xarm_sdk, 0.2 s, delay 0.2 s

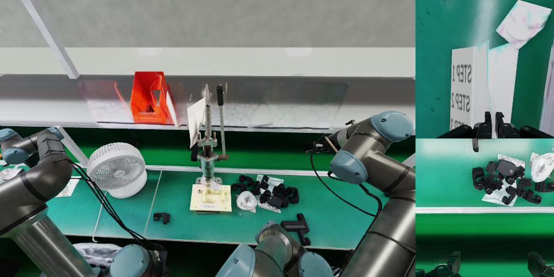R 375 -387 425, 49 1 -87, 0 100 1, 88. L 414 1002 127, 0 0 -100, 99 14 0, 9. Camera -102 28 963, 70 5 -71, 5 -100 -2
right.set_servo_cartesian([375.0, -387.2, 424.9, 179.2, 29.3, 179.5])
right.set_gripper_position(850)
left.set_servo_cartesian([414.2, 1002.3, 126.7, -180.0, 0.0, 98.3])
left.set_gripper_position(84)

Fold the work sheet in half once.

left.set_servo_cartesian([426.0, 1003.9, 112.3, -179.9, 0.0, 98.2])
left.set_gripper_position(2)
